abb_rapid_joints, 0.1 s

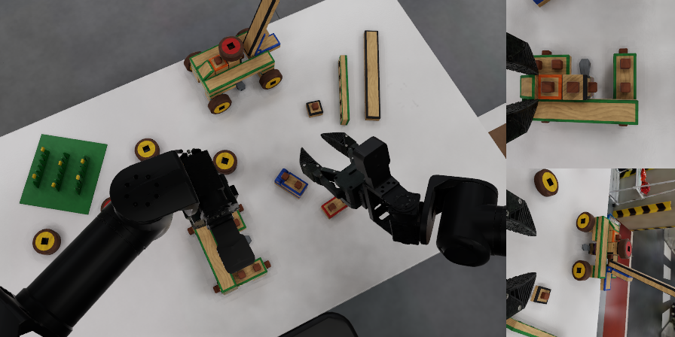R joints -26 -73 68 -118 -70 -5 -35, 481 -264 100, 85 15 -50, 18 -98 0, 47. L joints -73 15 -88 -77 -26 -26 -80, 437 -30 86, 4 0 -100, 0 100 0, 31. Camera 221 -8 1004, 28 -13 -95, -43 -90 0
T_ROB_R: MoveAbsJ [-26.3,-73.3,67.6,-117.7,-70.1,-5.2,-35.0], vmax, fine, tool0;
T_ROB_R: g_MoveTo 46.7;
T_ROB_L: MoveAbsJ [-73.2,14.9,-88.2,-77.1,-25.6,-26.1,-80.1], vmax, fine, tool0;
T_ROB_L: g_MoveTo 30.9;

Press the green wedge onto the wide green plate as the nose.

T_ROB_R: g_MoveTo 47.3;
T_ROB_L: MoveAbsJ [-73.2,14.2,-88.5,-75.4,-25.9,-26.9,-79.5], vmax, fine, tool0;
T_ROB_L: g_MoveTo 0.0;
